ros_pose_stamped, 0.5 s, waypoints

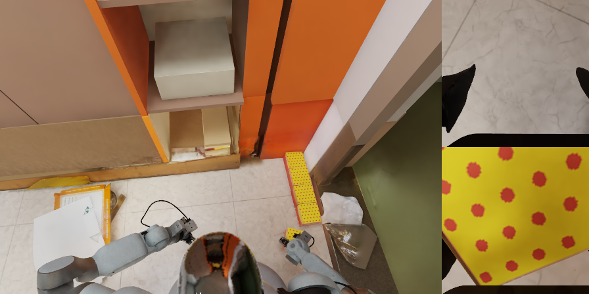R 215 -367 29, 16 -14 -98, -72 -69 -2, 92. L 327 109 184, 22 -48 -85, -91 -42 0, 92. Camera 43 -9 1541, 48 -3 -88, -10 -99 -2
right_pose: {position: {x: 0.2154, y: -0.3667, z: 0.0289}, orientation: {x: 0.915, y: -0.390, z: 0.102, w: 0.034}}
right_gripper: {position: 0.0922}
left_pose: {position: {x: 0.3271, y: 0.1087, z: 0.1842}, orientation: {x: 0.810, y: -0.517, z: 0.232, w: 0.150}}
left_gripper: {position: 0.0922}

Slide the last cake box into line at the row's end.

right_pose: {position: {x: 0.2174, y: -0.4252, z: 0.0289}, orientation: {x: 0.942, y: -0.301, z: 0.145, w: 0.037}}
left_pose: {position: {x: 0.3273, y: 0.1091, z: 0.1840}, orientation: {x: 0.810, y: -0.518, z: 0.232, w: 0.149}}
